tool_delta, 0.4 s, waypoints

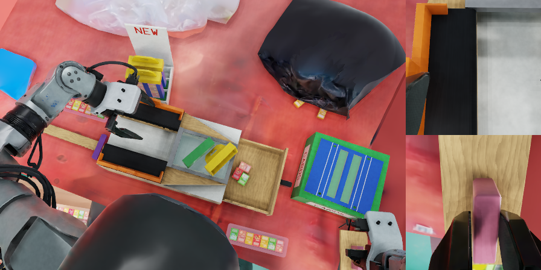R 308 698 -72, 2 100 4, 99 -1 -11, 14. L -121 662 198, 67 70 -24, -31 -3 -95, 70. Camera 788, 0 97 25, 100 0 0

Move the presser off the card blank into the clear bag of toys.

R480506549499504522486 L499497500504500499503
